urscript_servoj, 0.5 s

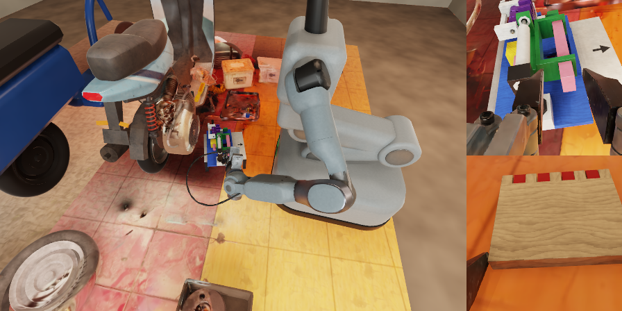R joints 84 -60 -144 49 79 26 12, 36 -758 9, 27 -78 -56, -95 -33 0, 101. L joints 99 -40 -28 -105 -14 -21 46, 266 149 259, 32 -85 -41, -95 -27 -18, 28. Camera 63 880 1126, 16 -63 -76, -97 -25 0
servoj([1.4729, -1.0513, -2.5199, 0.8626, 1.3821, 0.4616, 0.2031]) # right
rq_move(1) # right
servoj([1.7268, -0.6954, -0.4937, -1.8272, -0.2363, -0.3641, 0.8041]) # left
rq_move(184) # left

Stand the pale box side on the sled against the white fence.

servoj([1.5034, -1.0477, -2.5225, 0.8164, 1.3832, 0.4545, 0.1803]) # right
rq_move(0) # right
rq_move(183) # left
